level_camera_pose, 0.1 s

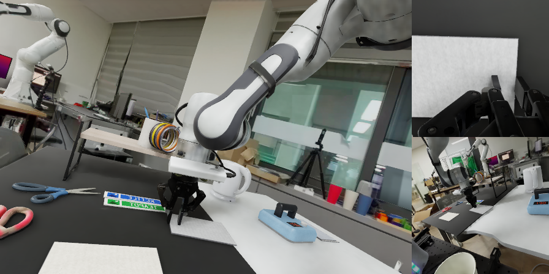R -13 239 551, 6 100 3, -97 7 -23, 25. Camera 264, 0 0 100, 95 -30 0
R497560388506600503403507477025

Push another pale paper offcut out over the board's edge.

R502557386507600501402507479025
